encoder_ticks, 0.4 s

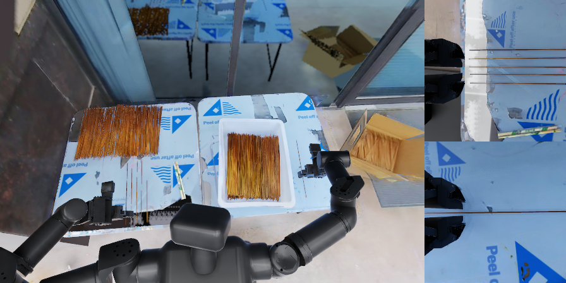R joints 91 -115 -63 -60 -98 53 6, 421 -567 24, 14 -1 -99, -6 -100 0, 13. L joints -57 110 -73 -131 136 49 38, 220 372 139, 10 -12 -99, 8 -99 12, 11. Camera -2 -14 1288, 47 -3 -88, -5 -100 1
3080,740,1332,1362,929,2647,2122,13,1402,3295,1213,555,3590,2605,2475,11

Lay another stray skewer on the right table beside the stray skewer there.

2939,827,1269,1238,776,2809,1890,14,1402,3295,1213,555,3590,2605,2475,12
